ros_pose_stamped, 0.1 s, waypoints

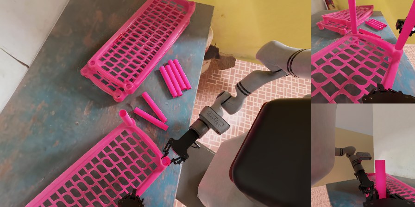R 183 62 138, 22 97 3, 97 -22 0, 23. L 214 221 54, 29 -66 -70, -92 -40 0, 0. Camera 207 91 743, 19 -27 -94, -82 -57 0
right_pose: {position: {x: 0.1829, y: 0.0616, z: 0.1376}, orientation: {x: -0.544, y: -0.434, z: -0.562, w: 0.447}}
right_gripper: {position: 0.0225}
left_pose: {position: {x: 0.2143, y: 0.2212, z: 0.0545}, orientation: {x: 0.771, y: -0.505, z: 0.325, w: 0.212}}
left_gripper: {position: 0.0000}

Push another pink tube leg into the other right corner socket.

right_pose: {position: {x: 0.1818, y: 0.0607, z: 0.1357}, orientation: {x: -0.550, y: -0.441, z: -0.555, w: 0.442}}
right_gripper: {position: 0.0499}
left_pose: {position: {x: 0.2135, y: 0.2231, z: 0.0508}, orientation: {x: 0.776, y: -0.500, z: 0.324, w: 0.207}}
